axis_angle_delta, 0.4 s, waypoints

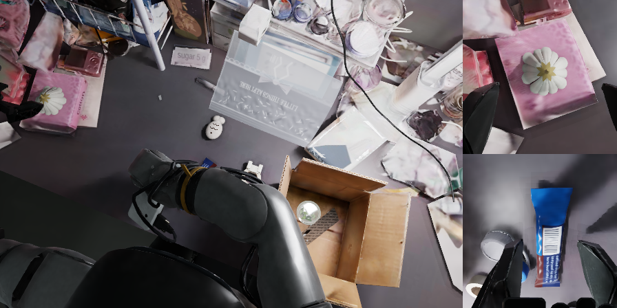R 183 112 24, 10 -17 -98, 28 95 -14, 42. L 213 438 113, 61 -8 -79, -11 -99 1, 76. Camera 99 -14 727, 24 10 -97, 37 -93 0

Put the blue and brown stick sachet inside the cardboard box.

right position: 0.0 -0.3 -1.3; rotation: -0.65 0.70 0.30 0.7; gripper: 4.4
left position: 0.0 0.0 0.0; gripper: 7.7
